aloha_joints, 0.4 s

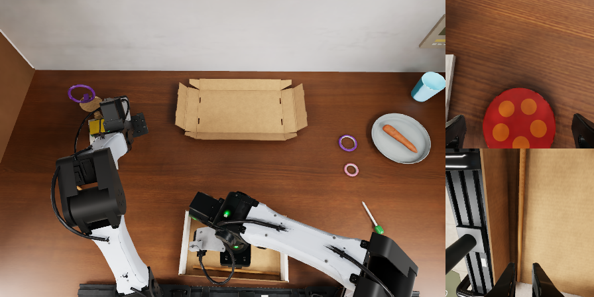R joints 63 103 79 -72 -13 -25, 103 36 112, -25 1 -97, 97 -4 -25, 14. L joints 15 125 76 1 -2 -1, 521 390 27, 64 19 -75, 28 -96 0, 77. Camera 42 55 868, 42 2 -91, 2 -100 -1
[0.266, 2.177, 1.325, 0.021, -0.037, -0.010, 0.82, 1.101, 1.803, 1.379, -1.261, -0.226, -0.445, 0.15]

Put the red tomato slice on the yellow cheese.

[0.267, 2.224, 1.349, 0.019, -0.036, -0.009, 0.81, 1.101, 1.803, 1.379, -1.261, -0.226, -0.445, 0.14]
